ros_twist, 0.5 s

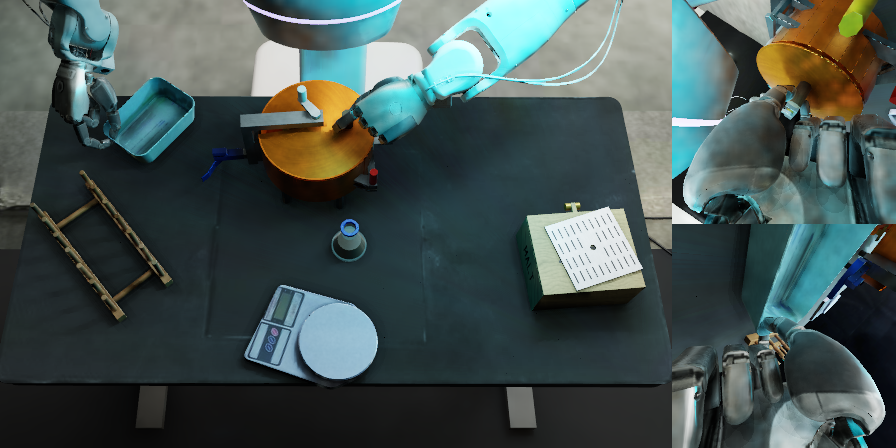R 249 -412 48, 36 45 -82, -60 78 17, 0, tips -37 -93 191, -39 -99 193, -24 -78 97, -3 -79 92, 16 -86 82. L 287 43 174, -33 -47 -82, 84 -54 -3, 16, tips -42 85 192, -42 112 193, -24 80 99, -4 81 93, 15 86 83. Camera 988 7 1223, -43 1 -91, 2 100 0

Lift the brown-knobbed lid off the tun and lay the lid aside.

right_twist: {linear: {x: 0.160, y: 0.092, z: 0.139}, angular: {x: -0.09, y: 0.01, z: 0.39}}
right_gripper: {position: 0.000}
right_thumb: {thumb_x: 0.000, thumb_y: 0.000, thumb_z: 0.000}
right_index: {index_x: 0.000, index_y: 0.000, index_z: 0.000}
right_middle: {middle_x: 0.000, middle_y: 0.000, middle_z: 0.000}
right_ring: {ring_x: 0.000, ring_y: 0.000, ring_z: 0.000}
right_little: {little_x: 0.000, little_y: 0.000, little_z: 0.000}
left_twist: {linear: {x: -0.007, y: 0.131, z: 0.011}, angular: {x: 0.00, y: 0.00, z: 0.00}}
left_gripper: {position: 0.000}
left_thumb: {thumb_x: 0.000, thumb_y: 0.000, thumb_z: 0.000}
left_index: {index_x: 0.000, index_y: 0.000, index_z: 0.000}
left_middle: {middle_x: 0.000, middle_y: 0.000, middle_z: 0.000}
left_ring: {ring_x: 0.000, ring_y: 0.000, ring_z: 0.000}
left_little: {little_x: 0.000, little_y: 0.000, little_z: 0.000}
